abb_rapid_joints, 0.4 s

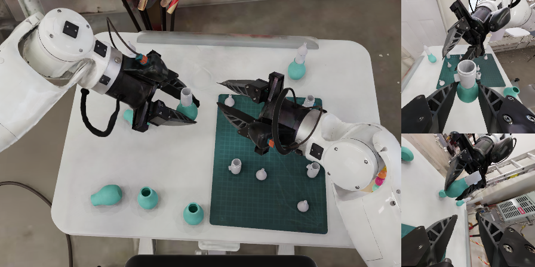R joints -86 -67 77 -106 -33 -19 41, 476 -8 147, 56 80 -23, 51 -11 86, 37. L joints 36 -47 -31 -82 -28 15 -69, 446 52 136, -5 -76 -65, -100 9 -2, 37. Camera 0 0 855, 49 4 -87, 3 -100 -2
T_ROB_R: MoveAbsJ [-85.8,-66.7,77.2,-105.8,-33.1,-19.4,41.1], vmax, fine, tool0;
T_ROB_R: g_MoveTo 37.2;
T_ROB_L: MoveAbsJ [35.6,-46.8,-31.3,-81.9,-27.7,15.4,-69.0], vmax, fine, tool0;
T_ROB_L: g_MoveTo 37.4;

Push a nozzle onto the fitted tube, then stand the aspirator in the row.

T_ROB_R: MoveAbsJ [-81.8,-74.9,79.2,-103.2,-26.4,15.8,53.7], vmax, fine, tool0;
T_ROB_R: g_MoveTo 37.6;
T_ROB_L: MoveAbsJ [36.2,-51.8,-29.3,-73.6,-25.6,10.7,-68.3], vmax, fine, tool0;
T_ROB_L: g_MoveTo 0.0;
